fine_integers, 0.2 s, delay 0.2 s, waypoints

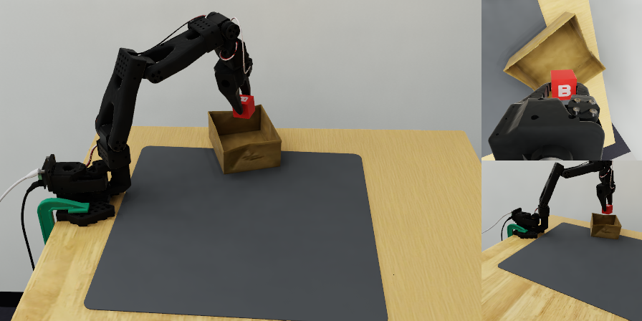R 231 139 104, 20 12 -97, 39 90 20, 29. Camera 192 -782 602, 3 83 -56, 100 -4 0
23111,13856,10378,6243,28905,2441,2943

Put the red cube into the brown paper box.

23279,13892,9252,6243,28905,2441,0
